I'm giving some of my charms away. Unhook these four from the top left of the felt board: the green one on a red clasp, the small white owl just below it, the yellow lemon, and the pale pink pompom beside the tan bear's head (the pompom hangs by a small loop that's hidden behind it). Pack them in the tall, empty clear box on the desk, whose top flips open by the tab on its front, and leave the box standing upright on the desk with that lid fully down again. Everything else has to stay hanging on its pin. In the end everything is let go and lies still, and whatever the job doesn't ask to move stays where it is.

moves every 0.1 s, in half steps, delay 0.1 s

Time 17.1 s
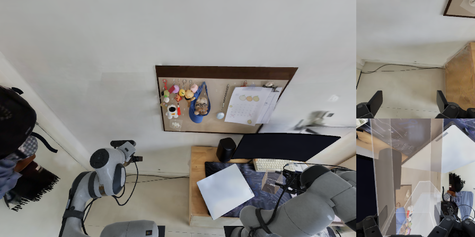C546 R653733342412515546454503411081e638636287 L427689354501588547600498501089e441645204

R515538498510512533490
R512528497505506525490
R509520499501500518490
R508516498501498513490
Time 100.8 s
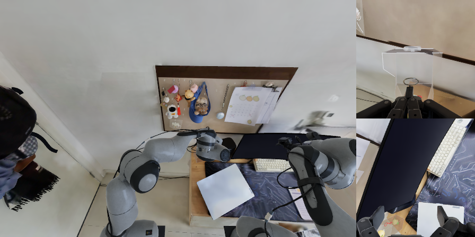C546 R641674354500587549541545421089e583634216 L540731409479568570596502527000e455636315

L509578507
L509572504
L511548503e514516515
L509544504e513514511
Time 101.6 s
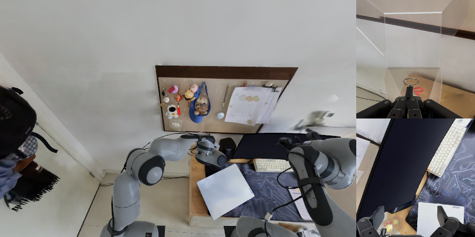C546 R641674354500587549541545421089e583634216 L540748410479569570596503527000e459643322

L506524503
L506522503
L506522503
L508522502
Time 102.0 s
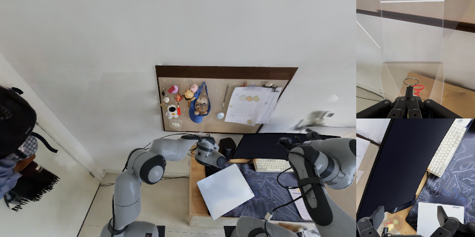C546 R641674354500587549541545421089e583634216 L540752410479569570596503527000e459645323

L508520502
L508518502
L508512502
L506508503
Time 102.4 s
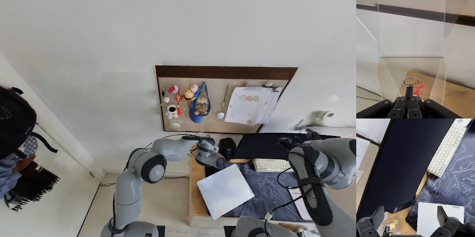C546 R641674354500587549541545421089e583634216 L540754410479569570596503527000e460646324

L505506501
L504506502
L504506502
L504504502
L505504501
L503504501
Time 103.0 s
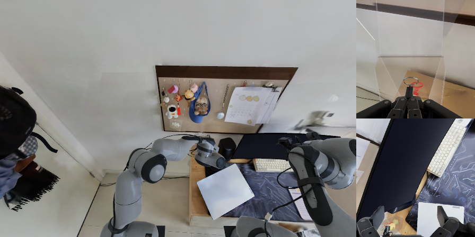C546 R641674354500587549541545421089e583634216 L541754410479569570596502526000e460646324

L503504501
L503504501
L503504501
L503504501
L503504501
hold
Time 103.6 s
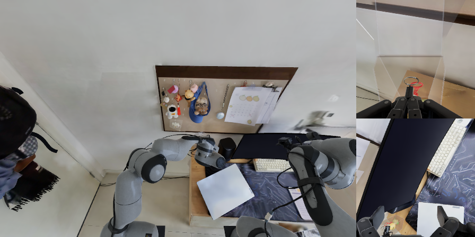C546 R641674354500587549541545421089e583634216 L541754410480569570597502526000e460646325

hold
hold
hold
hold
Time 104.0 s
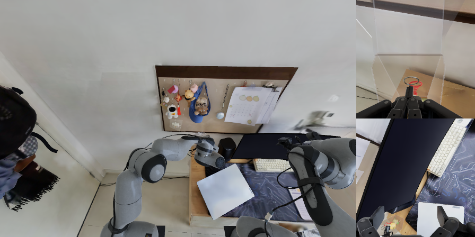C546 R641674354500587549541545421089e583634216 L541755410481570569597501526000e460646325

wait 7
L501498497501500502535
L501498497501500502535
L501500497501500502533
L498500497501500502520
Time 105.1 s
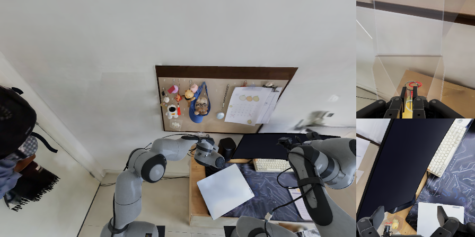C546 R641674354500587549541545421089e583634216 L541755410481569570597501526026e459646325

L498500497499498503508
L498500497
L498500497
L498500497
L498500497
L498500497
L498502497
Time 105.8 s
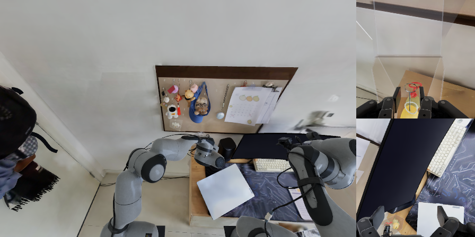C546 R641674354500587549541545421089e583634216 L541754410481569570597501526035e459646325

L500502496
L500504496
L501504497
L501504497
L501504497
L501504497
L501504497
L501504497
L501504497
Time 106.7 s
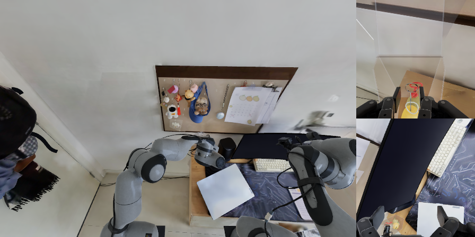C546 R641674354500587549541545421089e583634216 L541754410480569570596501526035e460646325

hold
hold
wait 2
L501472497
L501442495
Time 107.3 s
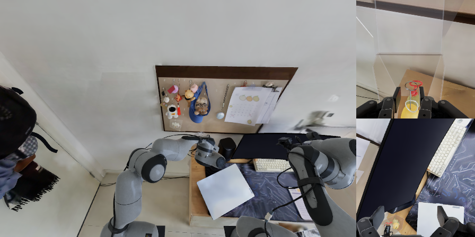C546 R641674354500587549541545421089e583634216 L541755410480570569596502527035e460646324

L505412488
L500386481
L498360466
L496344454505502501500
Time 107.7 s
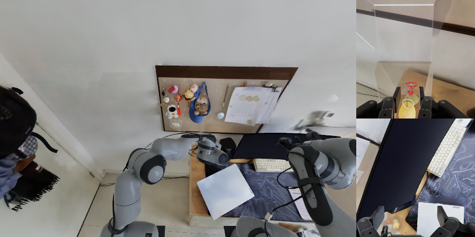C546 R641674354500587549541545421089e583634216 L545744408480572567596501527035e459642321

L485336451508504502500
L469334451509504504500e479400362
L440342461513508506500e476396338
L420346471517510506500
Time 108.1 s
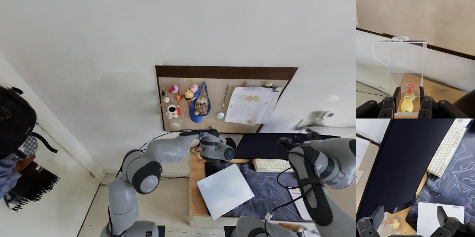C546 R641674354500587549541545421089e583634216 L547721402482573566597500526035e457632308

L402350479519512505500
L389356482520512507500
L381362487521512508500
L376364490525510511500
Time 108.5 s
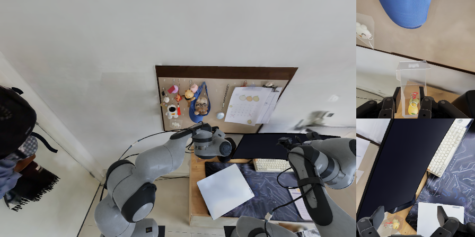C546 R641674354500587549541545421089e583634216 L539700401490571570598497517035e455622285

L371366495525510511500
L370366500526508508500
L369372506522508506500
L371378509521510504500
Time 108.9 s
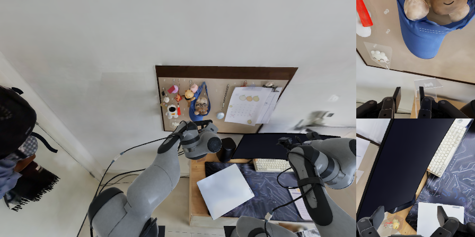C546 R641674354500587549541545421089e583634216 L525680403492564576599499511035e456619263

L371390514518510503505
L371398518517512501505
L372406523514512501507
L373410524514512501500
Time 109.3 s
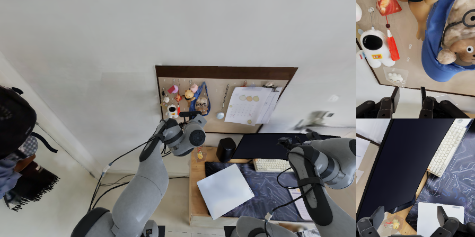C546 R641674354500587549541545421089e583634216 L508663409497559581600500504039e452619254

L374412530514512501505
L378412533516514500500
L387414544513512499500
L394414553513510499500
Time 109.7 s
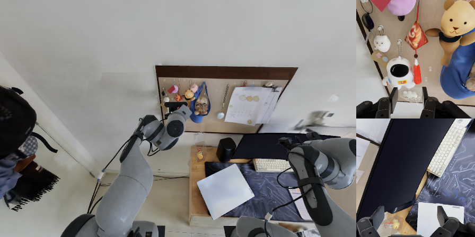C546 R641674354500587549541545421089e583634216 L490650416502554584600500497044e446619254

L414414574512510500500
L432416596511510498500
L460444582508508498500
L484470563505504497500
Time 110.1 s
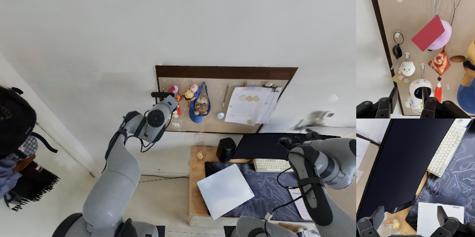C546 R641674354500587549541545421089e583634216 L477638426505551586600501493044e443618257

L499486538
L503490517
L497486506
L492484502
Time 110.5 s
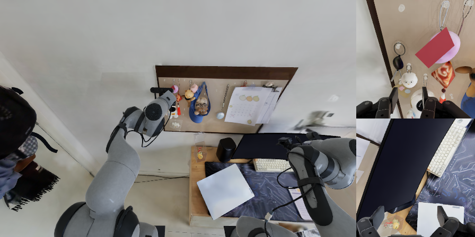C546 R641674354500587549541545421089e583634216 L478638430506552585600501492044e442618263

L490486503
L490488503
L490488503
L490488503
L490488503
L490488503
L490488503
L490490503
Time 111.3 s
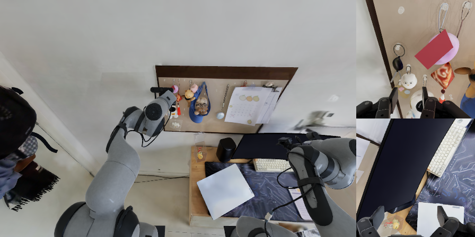C546 R641674354500587549541545421089e583634216 L478637430506551586600501492044e442618263

L492494502
L496496500
hold
hold
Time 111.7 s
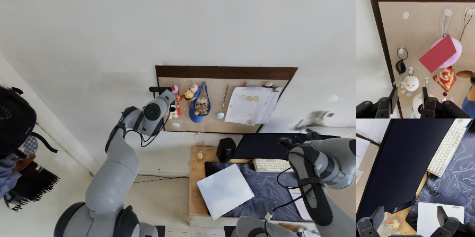C546 R641674354500587549541545421089e583634216 L477636430506550587600500493044e442618263

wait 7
L500514516
L502522531
L502530543
L500526539
L497520541
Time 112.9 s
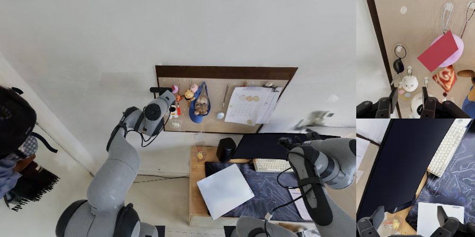C546 R641674354500587549541545421089e583634216 L478640433507550586600499492044e442618265

L494512541
L493508539
L494506536
L494506534
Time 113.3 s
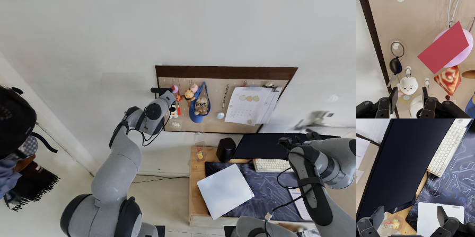C546 R641674354500587549541545421089e583634216 L478642437508550586600499492044e443618269

L494506534
L493506532
L492506530503498505500
L492502526503498505500
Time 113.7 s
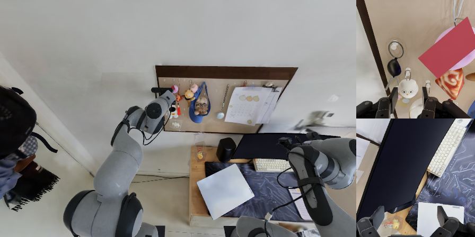C546 R641674354500587549541545421089e583634216 L478644439508551586600499491044e443618272

L493500520503498505500
L494496517
L493496516
L492496514
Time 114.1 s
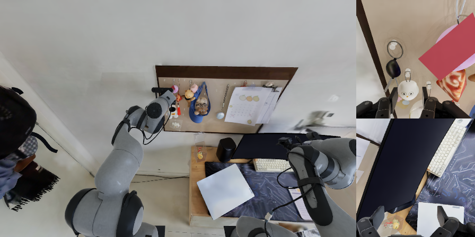C546 R641674354500587549541545421089e583634216 L478644440508550586600499491044e443618273

L492496514
L492496514
L494496513
L494496513
L492498514
L492498514
L494498513
L494498513
L494498513
L494498513
L494498513
L494498513
L497498511
L500498507
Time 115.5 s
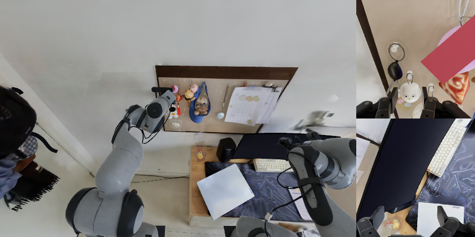C546 R641674354500587549541545421089e583634216 L477644441506550586600501492044e443618274

hold
hold
hold
hold
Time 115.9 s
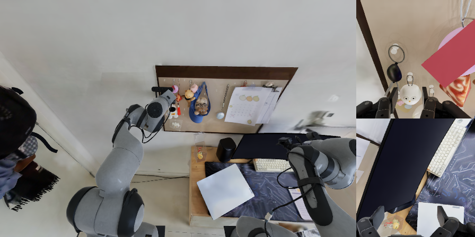C546 R641674354500587549541545421089e583634216 L478644442506550587600501492044e443618274

hold
hold
hold
L500500500500500500460
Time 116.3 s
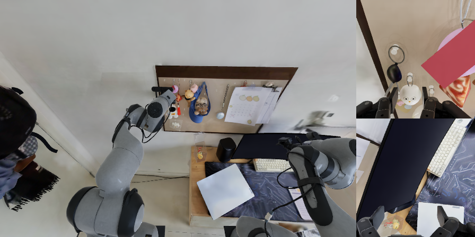C546 R641674354500587549541545421089e583634216 L478644442506550587600501492044e443618274

L500500500500500500460
L500500500500500500460
L502502499500500500463
L502502499500500500463
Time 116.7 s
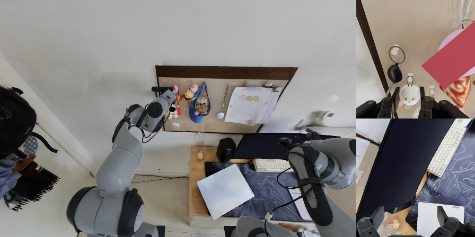C546 R641674354500587549541545421089e583634216 L478644442506549587600501492036e443618274

L500502500500500500463
L499502498
L499502498
L499502498
L499502498
L500496500
L500490500
L502490499
L502490499
L500490496500498496490
L500490493499494491490
L499490491499492487490
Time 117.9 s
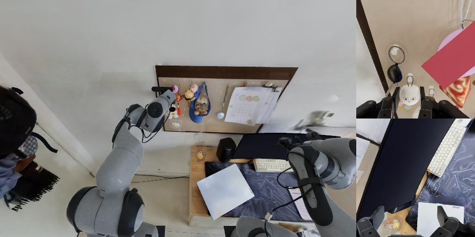C546 R641674354500587549541545421089e583634216 L478644442506549587600500493036e443618274

L498490489498492485490
L498492485499498498490
L497492483502506511490
L497492479501512521490
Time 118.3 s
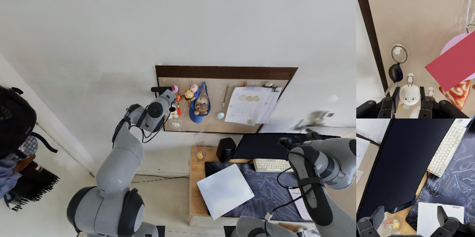C546 R641674354500587549541545421089e583634216 L478644442506549587600496495036e444618274

L495492475502516527490
L495492473501508513490
L497492467499500498490
L497494464499492487490
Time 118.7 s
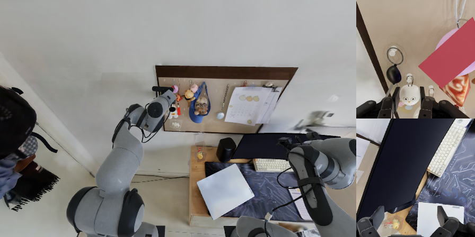C546 R641674354500587549541545421089e583634216 L478643442506549587600504491036e443618274

L496496463497488479490
L495498456497492488490
L493502453499498498490
L492504447499502505490
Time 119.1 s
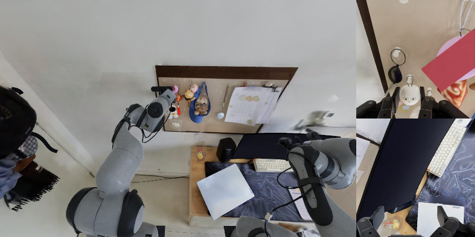C546 R641674354500587549541545421089e583634216 L478642441506548587600497495036e443618273

L492504447498504508490
L492504451498504508490
L492504458498504508490
L492504463499502505490
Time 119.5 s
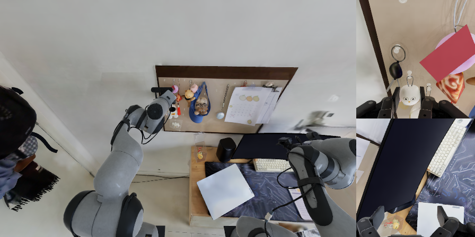C546 R641674354500587549541545421089e583634216 L478642438506548587600499494036e443618271

L492506467
L492506467
L492504467
L493504469
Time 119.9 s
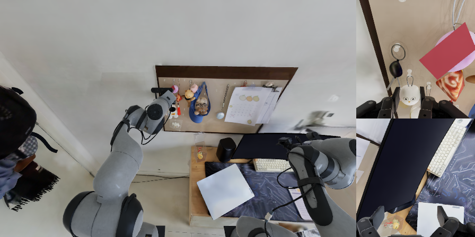C546 R641674354500587549541545421089e583634216 L478642438506549587600499493036e443618270

L493502469
L493502469
L491502468
L491502468
L491502468
L491502468
L491502468
L493502472
L494502478
L495502487
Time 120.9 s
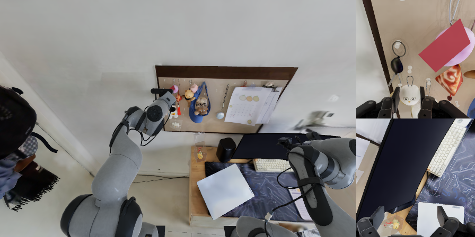C546 R641674354500587549541545421089e583634216 L478642435506549587600500493036e443618268

L497504495
L497504499
L497504502
L498502504
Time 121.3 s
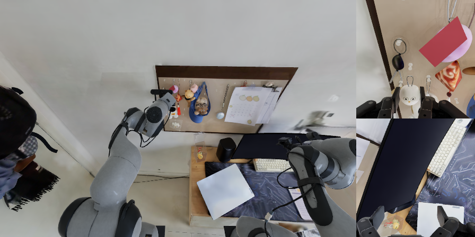C546 R641674354500587549541545421089e583634216 L477642434506549587600501493036e443618266

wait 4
L496500465
L493498430
L506506396
L518514373
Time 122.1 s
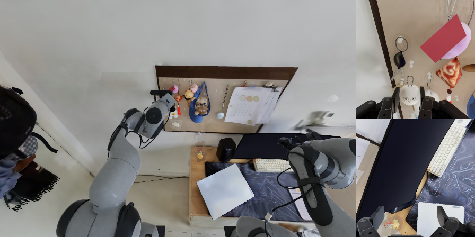C546 R641674354500587549541545421089e583634216 L477642429506549587600501493036e443618261

L550540380487494498490
L577562394478488494490
L601576419474484495490
L613580443474482495490
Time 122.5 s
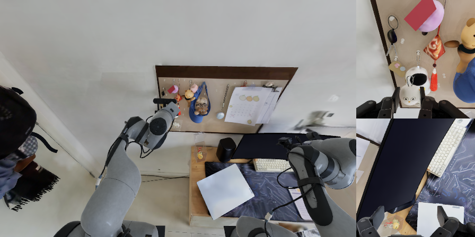C546 R641674354500587549541545421089e583634216 L486649412503556583600501495036e443619250

L613582459475480496490
L608578471477480497490
L610574481477480497490
L616574492476482495490
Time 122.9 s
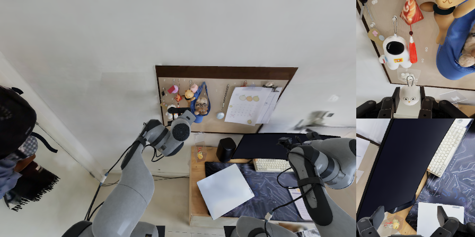C546 R641674354500587549541545421089e583634216 L502663402497566575600501504036e447619250

L618582500475482494490
L620588506474482492490
L614598512474484492490
L610604516475484494490
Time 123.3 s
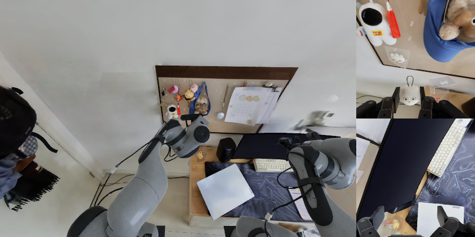C546 R641674354500587549541545421089e583634216 L517676397491574566599501512036e451619258

L603614521479486492490
L599620523482486492490
L591628528482488492490
L585632529482488492490
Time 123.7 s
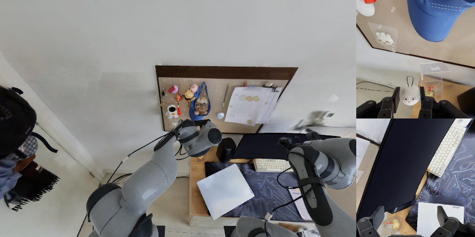C546 R641674354500587549541545421089e583634216 L529694396487580559598502518036e454619273

L581634531482488492490
L580638529483488491490
L584640527483488491490
L584642525482488492490
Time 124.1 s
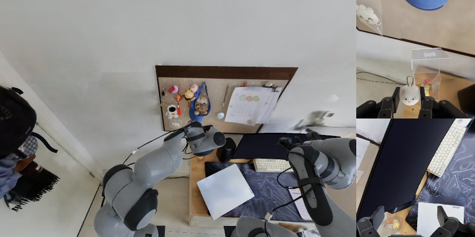C546 R641674354500587549541545421089e583634216 L536714398486584552597503522036e456623290

L567600523487492494490
L550558522491494493490
L534522522497494495490
L523500519500494496490
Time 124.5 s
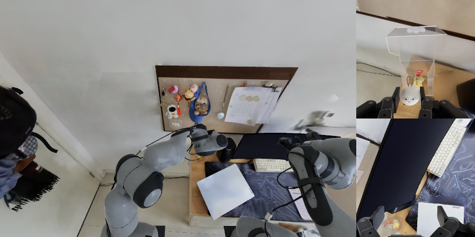C546 R641674354500587549541545421089e583634216 L542728399486588546597503524036e459628302

L518492515501494497490
L519496512
L518500510
L519502509
